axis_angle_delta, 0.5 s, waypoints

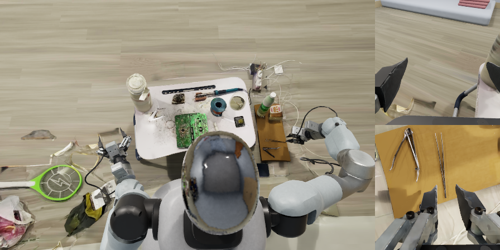R 387 -493 103, 10 39 -92, 97 -26 0, 23. L 339 394 438, 88 40 -26, 42 -91 0, 92. Camera -11 53 1513, 33 0 -94, -2 -100 -1

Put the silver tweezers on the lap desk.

right position: -0.9 -0.4 -1.3; rotation: -0.56 0.07 0.83 6.9; gripper: 2.2
left rotation: 0.53 -0.12 -0.84 0.1
